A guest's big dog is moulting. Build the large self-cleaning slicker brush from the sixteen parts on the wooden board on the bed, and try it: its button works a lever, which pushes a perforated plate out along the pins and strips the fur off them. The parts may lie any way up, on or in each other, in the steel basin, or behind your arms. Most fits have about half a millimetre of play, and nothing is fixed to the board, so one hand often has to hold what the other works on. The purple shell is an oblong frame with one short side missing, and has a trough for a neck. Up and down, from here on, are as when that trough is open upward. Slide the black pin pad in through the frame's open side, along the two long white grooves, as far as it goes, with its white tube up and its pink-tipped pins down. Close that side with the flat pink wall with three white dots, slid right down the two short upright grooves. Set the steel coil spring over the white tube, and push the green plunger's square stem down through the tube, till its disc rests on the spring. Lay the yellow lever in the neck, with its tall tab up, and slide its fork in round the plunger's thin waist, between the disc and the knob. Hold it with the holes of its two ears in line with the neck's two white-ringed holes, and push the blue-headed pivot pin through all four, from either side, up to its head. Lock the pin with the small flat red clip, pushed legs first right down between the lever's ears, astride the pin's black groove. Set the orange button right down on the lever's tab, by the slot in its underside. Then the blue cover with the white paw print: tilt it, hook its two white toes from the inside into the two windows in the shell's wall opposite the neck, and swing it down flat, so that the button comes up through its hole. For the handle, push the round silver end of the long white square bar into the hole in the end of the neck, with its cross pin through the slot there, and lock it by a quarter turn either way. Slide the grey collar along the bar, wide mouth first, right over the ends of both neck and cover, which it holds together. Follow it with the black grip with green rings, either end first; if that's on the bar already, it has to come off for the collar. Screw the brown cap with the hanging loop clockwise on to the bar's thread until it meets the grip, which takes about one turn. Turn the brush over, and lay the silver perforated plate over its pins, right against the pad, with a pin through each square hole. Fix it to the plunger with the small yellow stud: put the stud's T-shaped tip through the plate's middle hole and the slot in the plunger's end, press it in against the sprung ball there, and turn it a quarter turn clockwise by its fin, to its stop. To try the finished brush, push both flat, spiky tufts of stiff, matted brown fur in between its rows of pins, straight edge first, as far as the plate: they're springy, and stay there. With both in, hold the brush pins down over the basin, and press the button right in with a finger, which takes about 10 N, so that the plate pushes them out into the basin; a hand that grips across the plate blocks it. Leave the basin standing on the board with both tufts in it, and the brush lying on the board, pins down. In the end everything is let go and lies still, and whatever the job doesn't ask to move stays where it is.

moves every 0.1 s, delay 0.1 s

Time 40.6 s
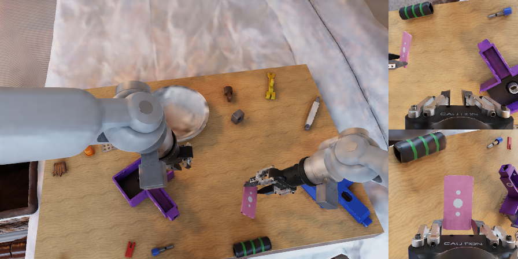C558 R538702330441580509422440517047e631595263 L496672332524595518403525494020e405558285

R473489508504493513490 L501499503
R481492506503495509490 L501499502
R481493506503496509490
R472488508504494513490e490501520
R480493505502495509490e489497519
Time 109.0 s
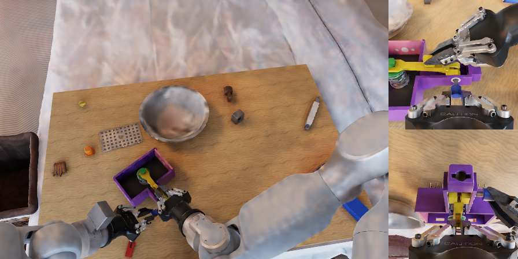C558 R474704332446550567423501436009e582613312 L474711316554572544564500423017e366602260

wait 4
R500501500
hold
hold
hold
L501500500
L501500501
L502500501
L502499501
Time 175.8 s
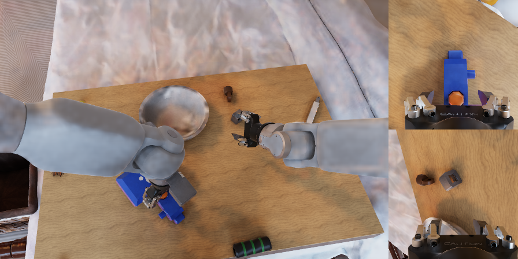C558 R535700383465571561500566425054e602579294 L481706325495600506424501435075e421569301

R536505518502489485500e487487503
R536504517502489485500
R536505516501489485500 Le496505501
R537505516501490485500 Le496505501
R536505515500490485500
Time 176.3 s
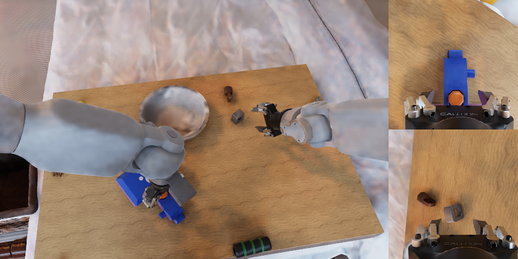C558 R552703390472578556533563430054e597574296 L481706325495600506424501435075e420569302

R523503509500494491500
R523502510500495490500
R529506510499492487500
R522503509500494491500
R524505508499495490500e476495510
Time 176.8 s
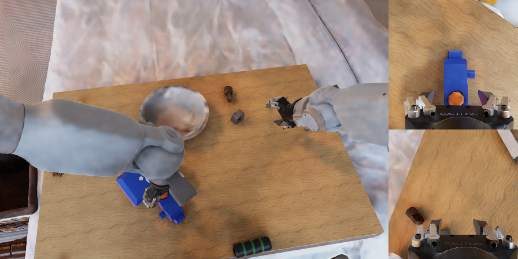C558 R565704395480583553553554435054e590573299 L481706325495600506424500435075e420570302

R530508508498493486500e468496514
R523503509500495489500
R524504508500495490500
R530507509498493486500
R524506507498496489500e475503511
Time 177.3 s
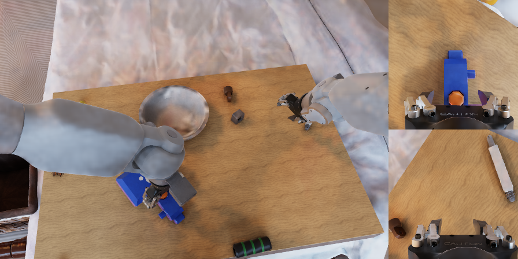C558 R578707399493587549571539441054e581573303 L481706325495600506424500435075e420570302

R523505508499496490500e472505512
R531507509498493486500
R525506507499495489500
R523506508499496489500
R528507508498495487500e477513511
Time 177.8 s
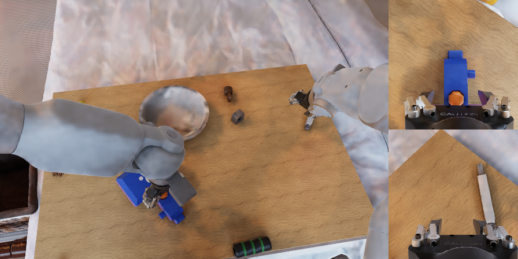C558 R590709403506588547582523447054e572576308 L481706325495600506424500435075e420570302

R523506507499496489500e477512510
R519505506499497490500
R517505505499498491500 Le497504501
R516505505499498492500 Le497504501
R513505504499498494500
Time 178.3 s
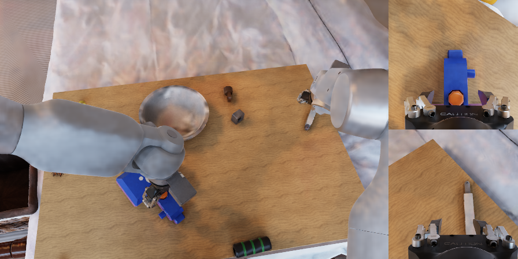C558 R599711407518587546587507452054e564581311 L481706325495600506424500435075e419570302

R512504503499498495500e487510505
R509503501499499497500e486508504
R507503501499499497500
R507503501500499496500
R508503501500499496500
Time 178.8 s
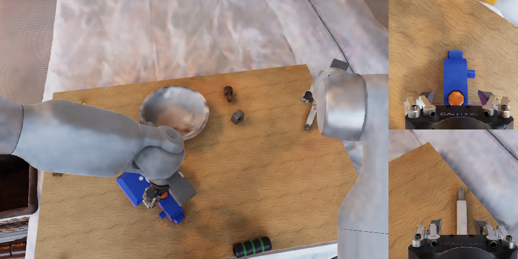C558 R604712408523586546589501454054e561585313 L481706325495600506424501435075e419571302

R508503501499499496500
R506502501
R502502500
R501502498e495502501
R502502498e495502501
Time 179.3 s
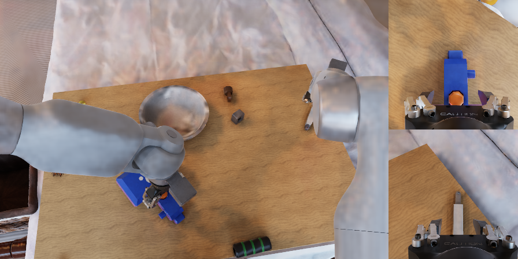C558 R605712409525585546589498455054e560586313 L481706325495600506424500435075e419571302

R501502498
R501502499
hold
hold
hold
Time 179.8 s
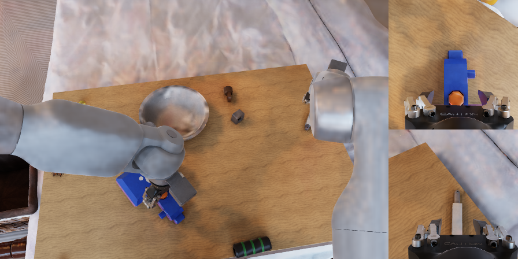C558 R606713409525586545589498455054e559587314 L481706325495600506424500435075e419571302

hold
hold
hold
R502509505500500500479 L500510501500499500481
R504516508500501500479 L499519502500499499481
R505515505499501500485 L498517502500500499486
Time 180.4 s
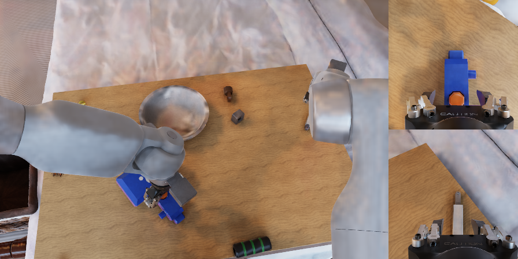C558 R606716410525585545589498454037e559590314 L481709326496600506425501434060e419573303

R504512505 L498514501
R504510507 L500513502
R504511505 L499513501
R503509503e497513502 L499510502
R503507503e496511502 L500508501
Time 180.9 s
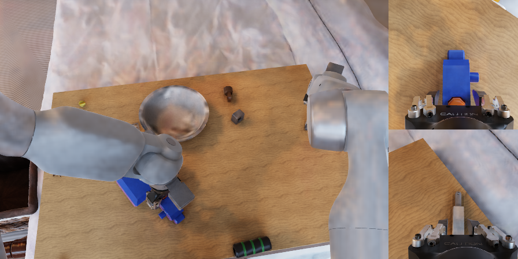C558 R608721413525586545589498454033e561597316 L481715326496600506425501434057e420577305

R502506503 L500508501
R502506504 L500508501
R502505503 L499507501
R503504501 L500505501
R502503500 L500504501
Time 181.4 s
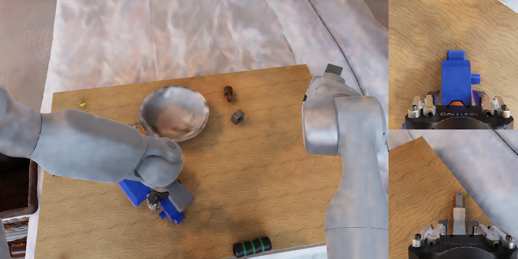C558 R608723414525586545589498454033e561601316 L481719326496600506425501434057e420579307

R502502500 L500503502e497505501
R502501500 L499502501e496504500
R502500500500501500474 L500500500500499500471
R501500499500501500474 L500499501500500500471
R501501499500500500483 L501500500500500500480
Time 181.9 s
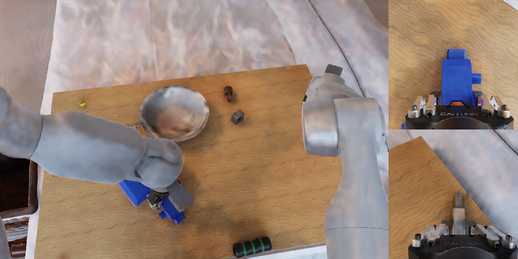C558 R609724415526586545589498454019e561602316 L481719327496600506425501434042e420581307

R501501499500500500489 L501500500500500499487
R501501499500500500489 L501500500500500499487
R501501499500500500489 L501500500500500500487
hold
hold
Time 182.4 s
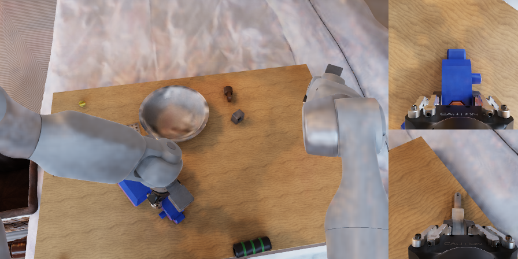C558 R609724415525586545589498454019e561601316 L481719327496600506425501434042e419580306

hold
hold
R499487498500501501490 L501486500499499499490
R498474498500502502490 L502472501499498498490
R493471499501507506490 L508469507500494494490
R489478498501511509490 L514475510499490491490
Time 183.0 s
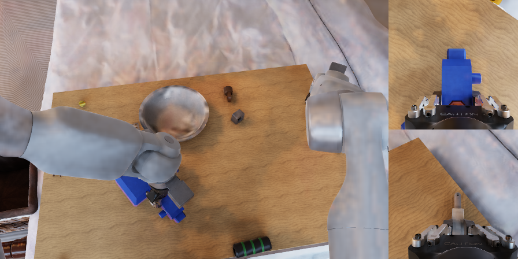C558 R608718413524587543586501449019e562596315 L482712327500600504428503431042e416578304

R487486493500513511490 L516481511498487489490
R487488492500514512490 L517482514498486488490
R486488493500514512490e522482492 L517485514498485488490
R487489493500515512490e526483491 L517487513497485488490
R486488494501515513490 L517488513497485488490
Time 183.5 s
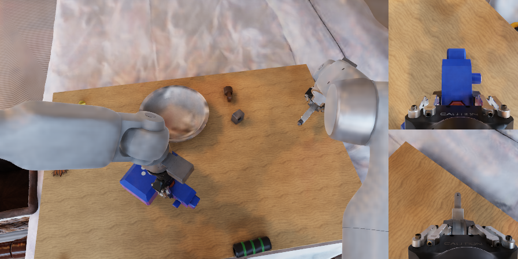C558 R602714407516592536569516429019e568588312 L491704331520598500449511415042e406581300

R486488494501515512490 L516489514498485488490e486508494
R487488493500515511490 L517490512498486488490e488508495
R486488493500515512490e521488490 L516491511497486488490
R487488493500515512490e523489489 L516492512497485488490
R486488492500515512490 L516493513497485488490
